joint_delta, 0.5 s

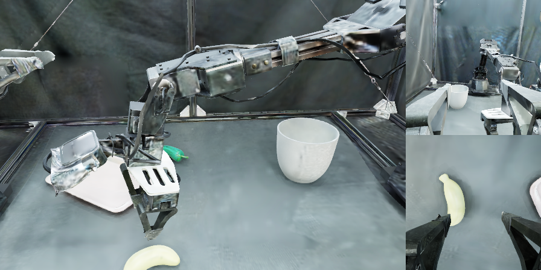R joints 7 41 -30 -1 67 -11, -68 103 71, -3 19 -98, 94 33 3, 67. L joints 6 -81 87 0 -24 -8, 28 244 297, 9 -95 30, -99 -6 12, 68. Camera -480 44 431, 88 -7 -47, -8 -100 0

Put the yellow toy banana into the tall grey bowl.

R515530439516564462500
